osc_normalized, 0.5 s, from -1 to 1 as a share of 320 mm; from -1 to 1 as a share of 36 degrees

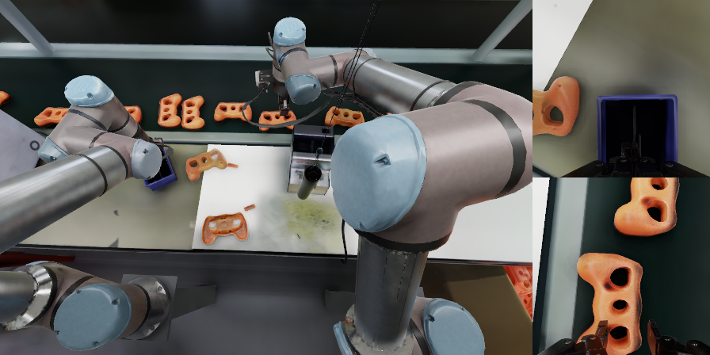R 654 -26 70, 10 1 -99, 99 9 10, 44. L 420 388 78, 0 0 -100, -47 88 0, 2. Camera 78 -3 757, 40 3 -92, 4 -100 -2

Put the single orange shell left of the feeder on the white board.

[-0.001, 0.001, 0.001, 0.000, 0.000, 0.000, -0.09, 0.000, 0.000, 0.000, 0.000, 0.000, 0.000, 0.99]
